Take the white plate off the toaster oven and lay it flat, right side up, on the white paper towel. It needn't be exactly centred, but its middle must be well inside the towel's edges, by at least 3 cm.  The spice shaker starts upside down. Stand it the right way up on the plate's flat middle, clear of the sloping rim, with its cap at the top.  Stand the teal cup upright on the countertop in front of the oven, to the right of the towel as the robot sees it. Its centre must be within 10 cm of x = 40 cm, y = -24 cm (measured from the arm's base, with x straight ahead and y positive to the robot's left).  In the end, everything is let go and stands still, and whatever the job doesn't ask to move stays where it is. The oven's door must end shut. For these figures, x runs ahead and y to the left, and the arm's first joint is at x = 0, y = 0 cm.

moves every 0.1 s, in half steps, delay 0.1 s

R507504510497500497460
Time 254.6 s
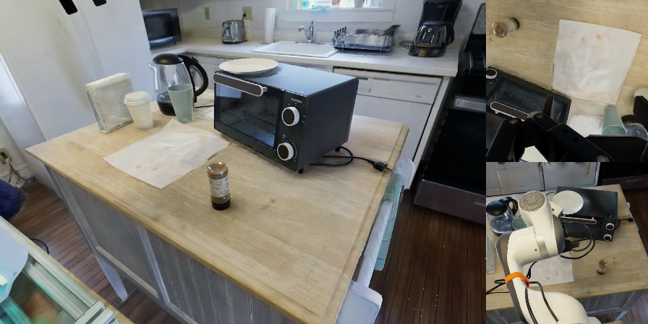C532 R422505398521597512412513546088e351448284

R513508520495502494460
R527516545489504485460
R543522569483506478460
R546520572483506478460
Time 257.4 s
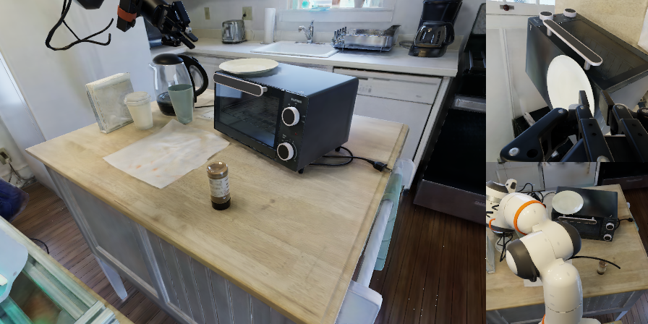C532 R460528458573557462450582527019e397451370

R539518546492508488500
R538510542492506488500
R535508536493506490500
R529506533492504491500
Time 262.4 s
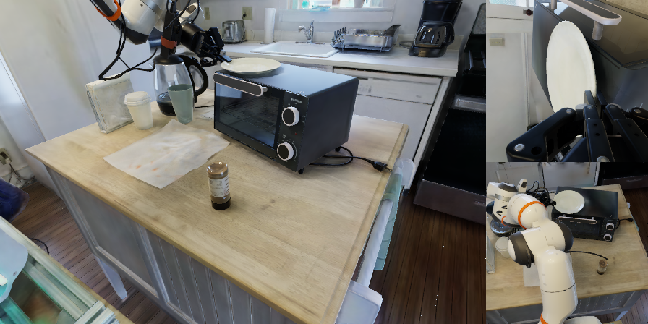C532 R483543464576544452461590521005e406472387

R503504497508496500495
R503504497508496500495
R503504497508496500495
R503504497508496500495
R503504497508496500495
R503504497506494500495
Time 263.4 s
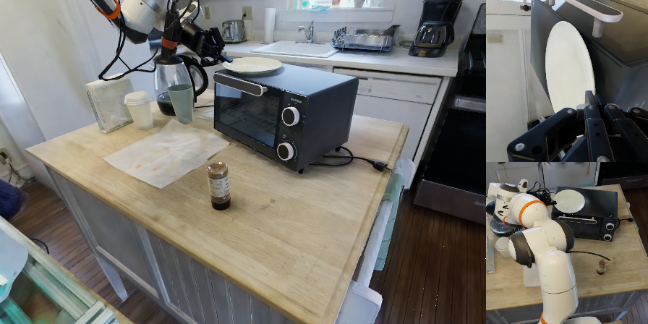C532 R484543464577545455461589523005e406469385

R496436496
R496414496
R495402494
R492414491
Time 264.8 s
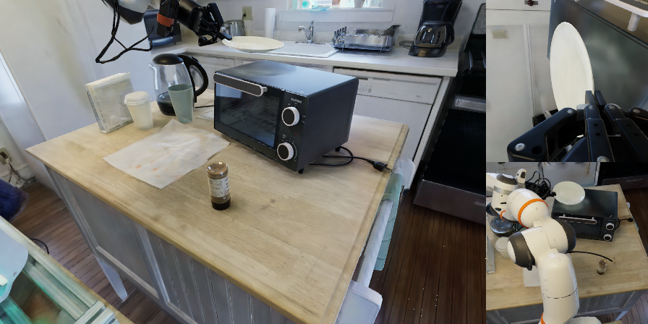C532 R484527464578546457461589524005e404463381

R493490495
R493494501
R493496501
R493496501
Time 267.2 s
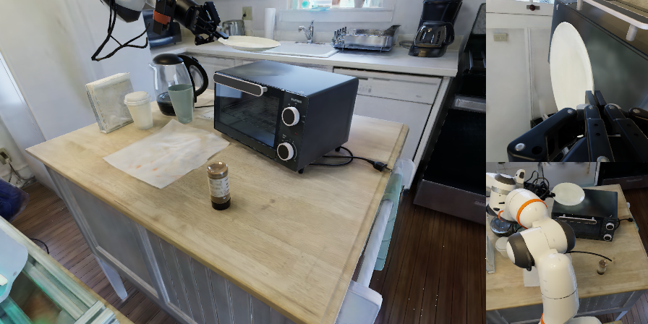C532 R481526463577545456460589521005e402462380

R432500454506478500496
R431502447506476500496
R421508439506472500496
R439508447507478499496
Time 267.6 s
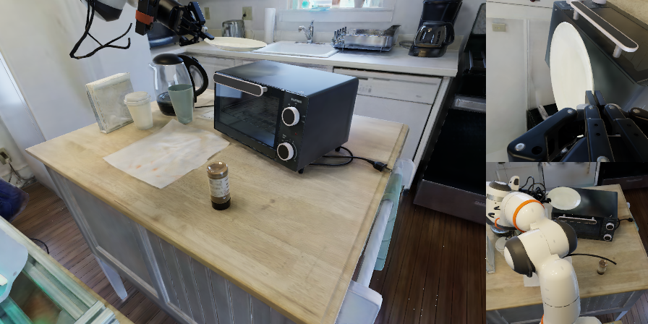C532 R469526458581546463457589515005e397453372

R436508444508478500496
R434508441507476502496
R425510438508474503496
R436508444507478502496
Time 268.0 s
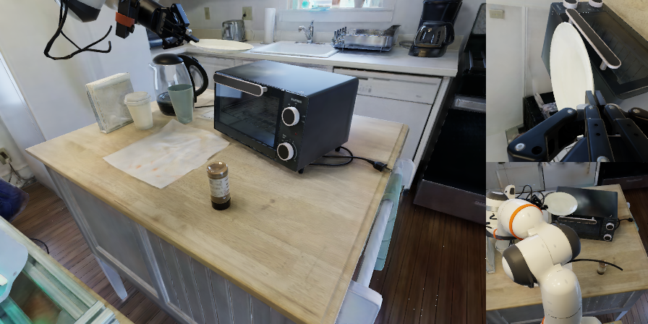C532 R459527453584546472455589511005e391445363

R431508441508476500496
R428510441508476500496
R418512439508474503496
R437510449507480502496
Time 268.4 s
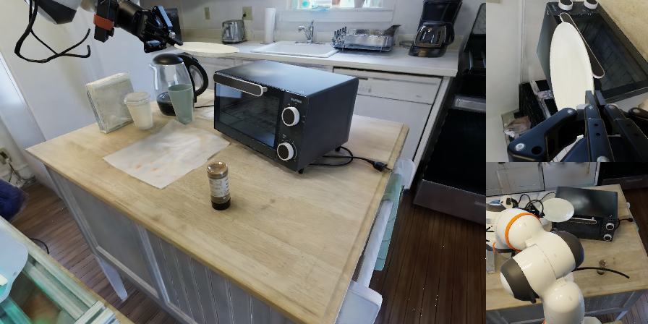C532 R449528447586547481453588506005e385439354

R436516447507482502496
R435526449508482500496
R426538448507482502496
R423552448507486502496
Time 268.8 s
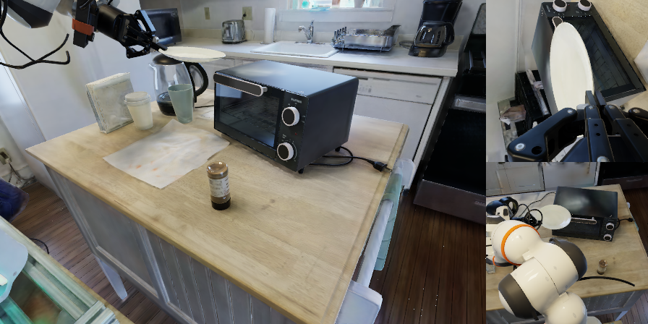C532 R441530441587548487452588503005e380436347

R428562450507488502496
R434568454508492500496
R441576459508494500496
R444580462508496503496
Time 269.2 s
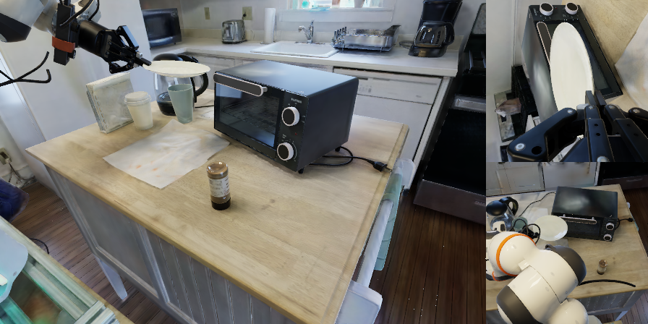C532 R430539434588547492453588501005e376436343

R446586468508496503496
R457574477506498503496
R460580480506498503496
R461586484506498503496
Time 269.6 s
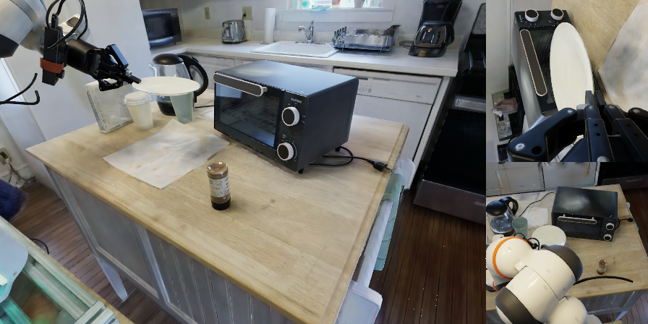C532 R424548430588548493452588501005e376436345

R460594482506498500496
R467604487506498500496
R472608490
R479610492
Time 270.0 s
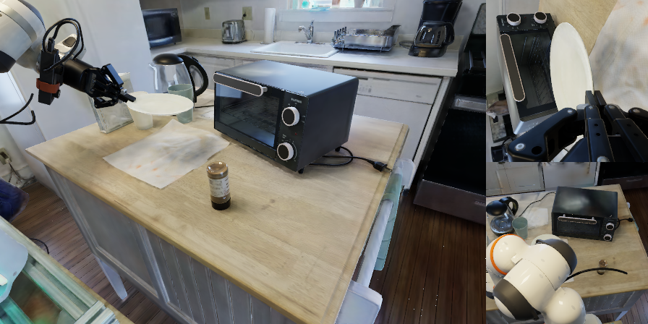C532 R418561427587549493451587502005e379439353

R488584495
R494584500
R498586504
R501582507
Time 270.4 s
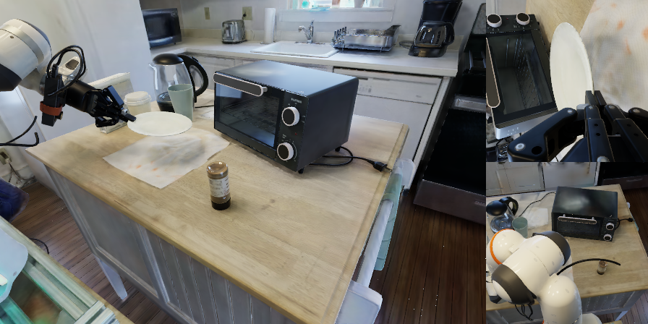C532 R416572425587550494450587501005e382443362

R501584507
R500578506
R500568506
R500554506
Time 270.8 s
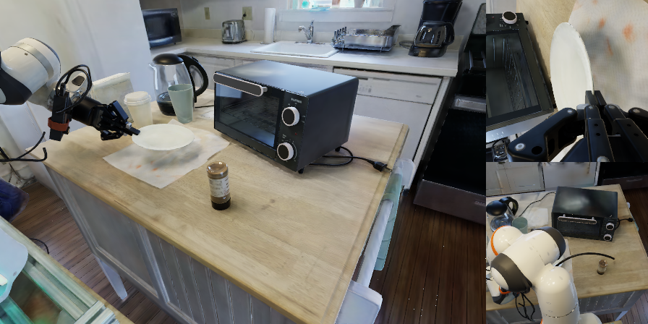C532 R416584425587550493450587501005e385449371

R500544506
R501536504
R500532503
R501530501
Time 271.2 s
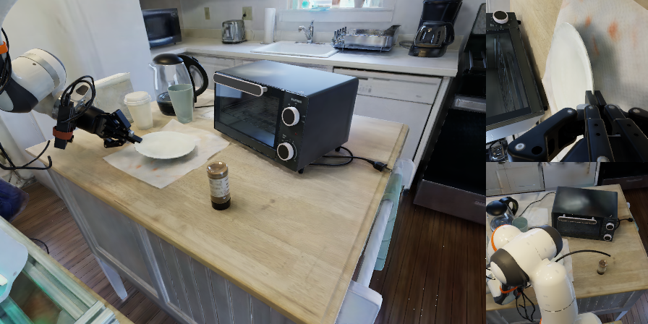C532 R416589426586550493450587501005e387452376

R501522501
R501522501
R500526500
R499526499
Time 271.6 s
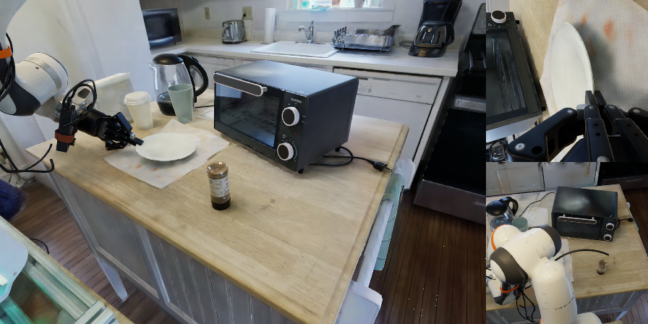C532 R416591426587549493451587502005e387454377

R499528499
R497528500
R497526500
R497526500
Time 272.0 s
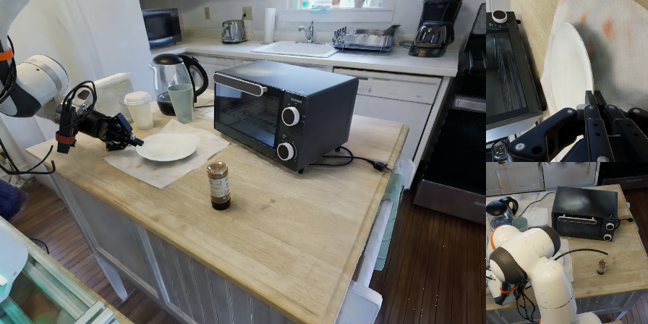C532 R416591426588548493452588502005e387455378

R497526497
R497526497
R497526497
R497524497
R497524497
R497524497
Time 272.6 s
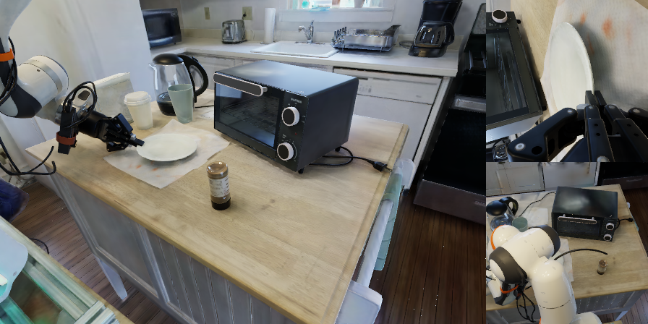C532 R417591426588548494452588502005e387455378

R497522497
R497520497
R497520497
R497518497
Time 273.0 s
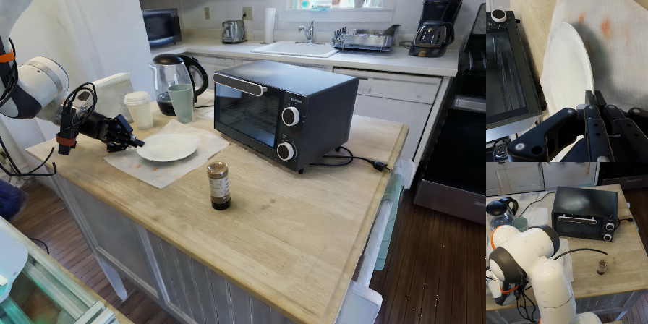C532 R417592426588547494453588502005e387455379

R497518497
R497514497
R497512497
R497510497
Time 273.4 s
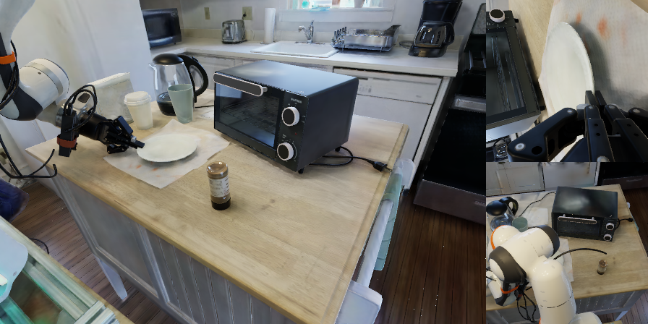C532 R417593426588547494453588503005e387456380

R497510497
R497510497
R497510497
R497510497
R497510497
R497508497
R497508497
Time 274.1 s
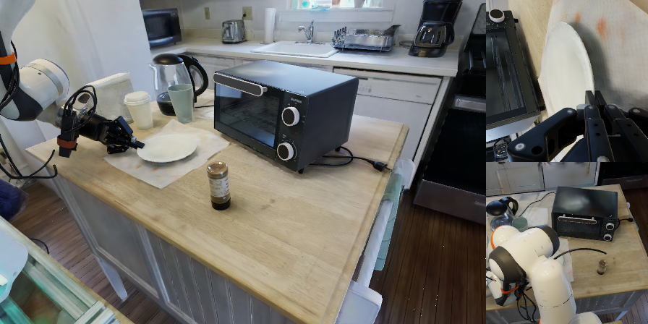C532 R416593426588547495453588503005e387456380

R497508497
R497508497
R497508497500500503515
R497508497500500503515
R497506497500500503513
R501494501500500500505
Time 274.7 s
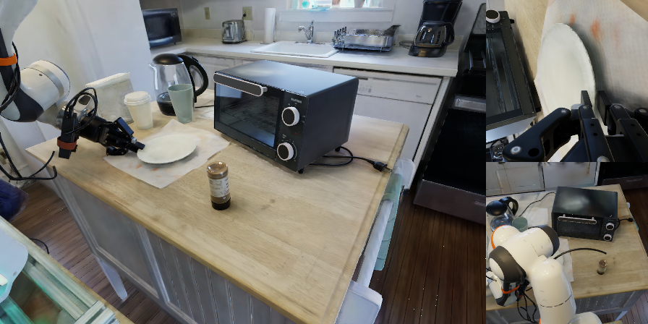C532 R416595426587549494451587503017e388457380

R499494501
R499494501
R499494501
R499494501
R499494501
R499494501
R499494501
R493492501
R487488504
R474474504
R459462505
R452436506493498504500
R450410505486496505500
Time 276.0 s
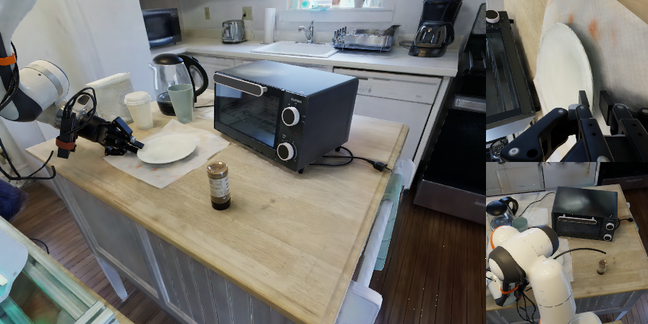C532 R413595426586550494450587503020e387455379

R479386495474494510540
R505374482464490514540
R539390460459490518540
R563412438458488519540
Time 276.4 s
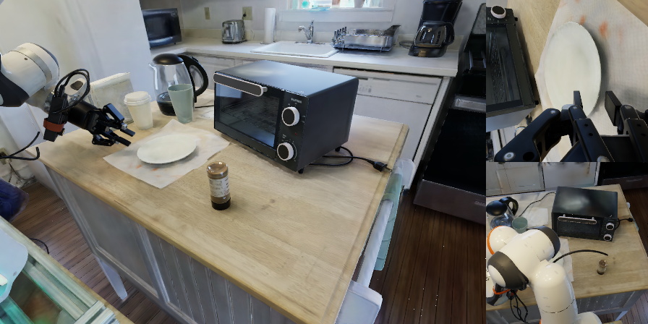C532 R410584427583555489444582488041e385449372

R557438438467490514540
R559454428467490514538
R558462424464490514529
R553464431467490514520
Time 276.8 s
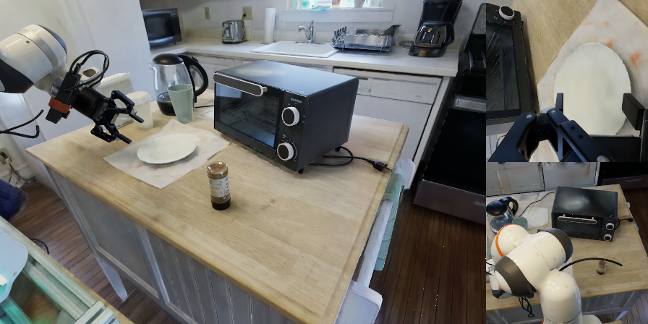C532 R420579419579559483439574472077e386443362

R560464429465490515511
R566462427464490517500
R559462431467492514500
R560464429465492515500
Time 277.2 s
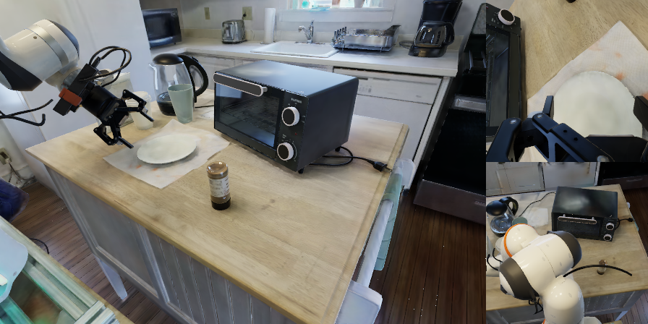C532 R428578412575561476435564459088e386441357

R562464428464490517500
R554466435468490515500
R559466431467492517500
R562466428465492518500
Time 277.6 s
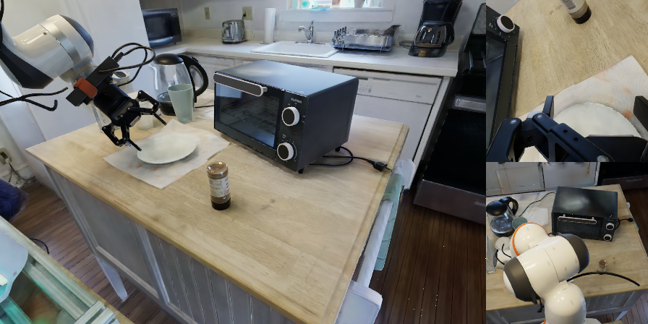C532 R439576403571563468432549446088e388439352

R550468436468492515500
R554470435467492517500
R554470432465490518500
R551472437469492517500
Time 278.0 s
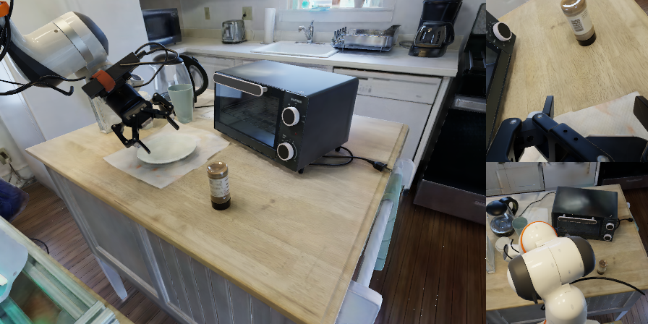C532 R449575395567562460431533436088e390439350

R556474433471492515500
R560478432470492514500
R564480431470492514500
R548480451478492509500
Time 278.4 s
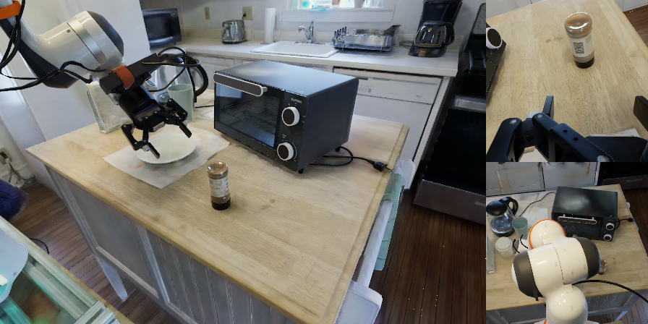C532 R456575387564561453430520431088e392439349

R545484457481492506500
R540490464484492506500
R539492465484492506500
R536496465484494506500
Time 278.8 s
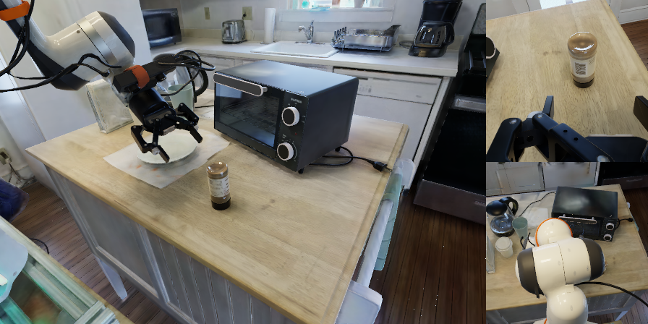C532 R464574380562559449432510428088e394439348

R531496472487496506500
R525494480490496504500
R523492487493496504500
R523492490493496504500
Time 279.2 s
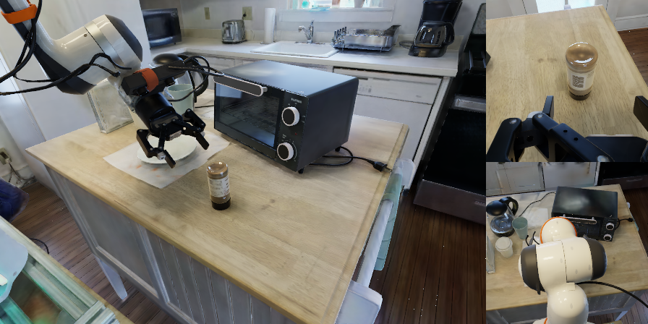C532 R467575375561558447432504427088e396439348

R523492490493496504500
R523492490493496504500
R523492490494496503500
R517490495496496501500
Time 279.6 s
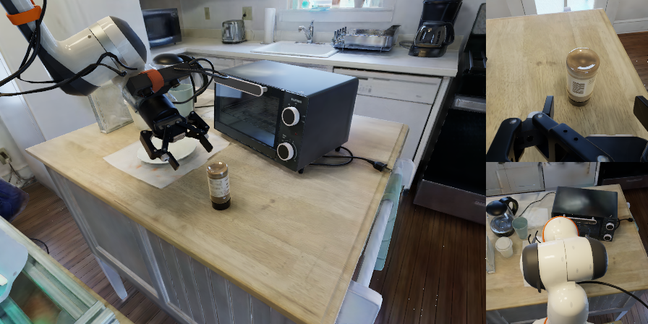C532 R469576374561558445432501426088e397440348

R513490499
R510488502
R508488503
R507488502
R507488502
R507488502
R507488502
R507488502
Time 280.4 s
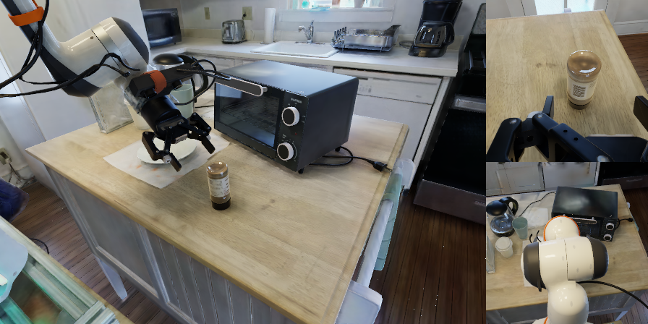C532 R470576373561558445433501426088e398440348

R507488502
R506490500
R503492500
R499492501
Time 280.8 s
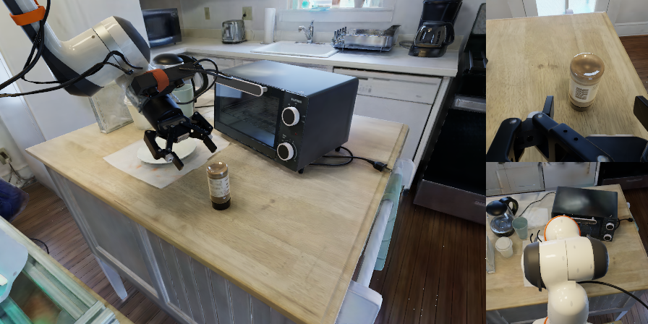C532 R472575373561558445433500425088e398440348

R497494500
R496494501
R502498496
R508504490
R521516478
R533530468
